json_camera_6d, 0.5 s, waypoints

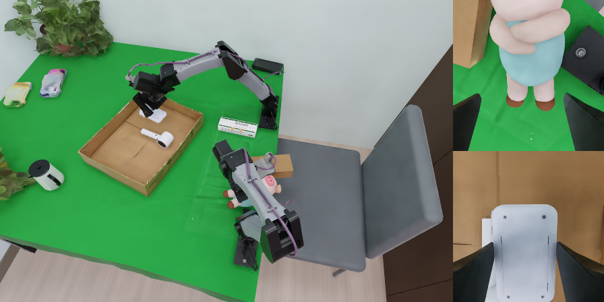R -337 -181 1284, -59 22 78, 47 -70 54, 64. L 53 128 1055, 35 27 90, 38 84 -40, 87. Camera 1093, 0 -54 -84
{"right": {"position": [-0.337, -0.181, 1.284], "rotation": [-0.661, -0.683, -0.309, 0.467, -0.698, 0.543], "gripper": 0.064}, "left": {"position": [0.053, 0.128, 1.055], "rotation": [0.857, -0.477, -0.195, 0.376, 0.837, -0.399], "gripper": 0.087}}

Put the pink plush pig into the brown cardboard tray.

{"right": {"position": [-0.346, -0.180, 1.291], "rotation": [-0.648, -0.692, -0.316, 0.484, -0.696, 0.530], "gripper": 0.050}, "left": {"position": [0.056, 0.130, 1.059], "rotation": [0.858, -0.468, -0.212, 0.361, 0.842, -0.401], "gripper": 0.087}}
